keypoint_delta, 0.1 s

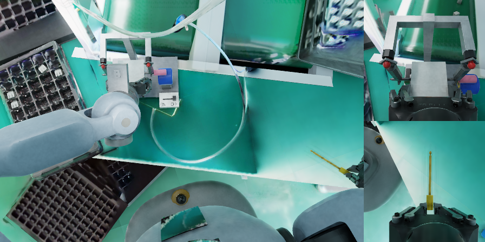R 458 1067 53, -10 99 7, 57 0 82, 13. L -138 1008 305, -2 86 52, 100 0 3, 72. Camera 1129, 0 98 18, 100 0 0

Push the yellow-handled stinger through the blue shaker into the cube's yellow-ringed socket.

R471488524506500508489500488 L500500500488500500512500501
